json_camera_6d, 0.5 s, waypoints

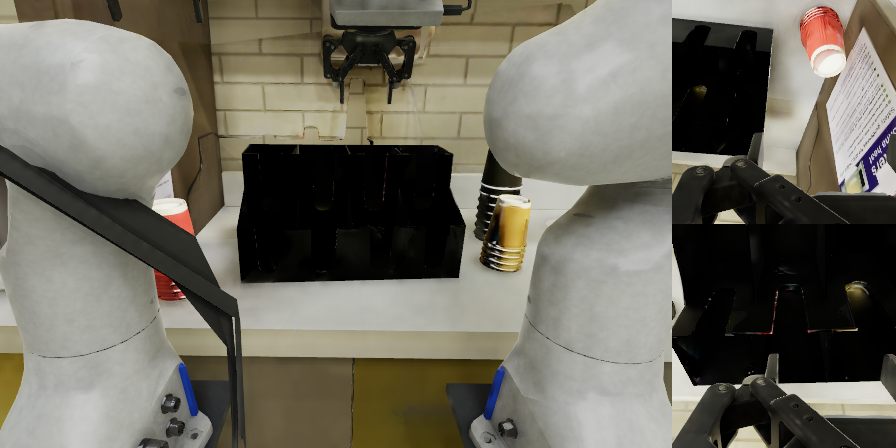R 50 -209 668, -1 72 69, -100 -1 0, 75. L -208 -240 469, -7 70 71, -99 5 -15, 88. Camera 354, 1 -94 -35
{"right": {"position": [0.050, -0.209, 0.668], "rotation": [-0.005, 0.689, -0.725, -1.000, -0.009, -0.001], "gripper": 0.075}, "left": {"position": [-0.208, -0.240, 0.469], "rotation": [0.146, 0.709, -0.690, -0.987, 0.055, -0.152], "gripper": 0.088}}

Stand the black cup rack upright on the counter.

{"right": {"position": [0.050, -0.203, 0.671], "rotation": [-0.016, 0.710, -0.704, -1.000, -0.013, 0.010], "gripper": 0.075}, "left": {"position": [-0.208, -0.239, 0.469], "rotation": [0.155, 0.708, -0.689, -0.985, 0.060, -0.160], "gripper": 0.087}}
